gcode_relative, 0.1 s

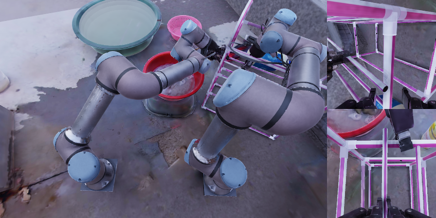R 548 -444 399, 0 13 -99, 88 -47 -6, 8. L 639 -353 373, -4 -79 -62, 28 58 -76, 46. Camera -123 -11 1128, 48 0 -88, 3 -100 2

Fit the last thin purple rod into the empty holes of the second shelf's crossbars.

T1 G91 G1 X0.0 Y0.0 Z0.0 A0.0 B0.0 C0.0 S0.2
T2 G91 G1 X0.0 Y0.0 Z0.0 A0.0 B0.0 C0.0 S46.3
